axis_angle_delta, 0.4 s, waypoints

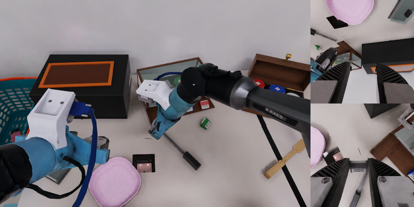R 314 -10 250, 18 36 -92, 87 -48 -1, 33. L 209 150 365, 62 -17 -77, 26 97 0, 48. Camera -15 15 752, 63 -4 -77, -6 -100 0

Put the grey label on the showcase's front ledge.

right position: 8.2 -5.1 -3.2; rotation: -0.01 -0.03 -1.00 37.0; gripper: 0.0
left position: 0.0 0.1 0.0; rotation: 0.12 -0.62 -0.77 0.4; gripper: 4.8
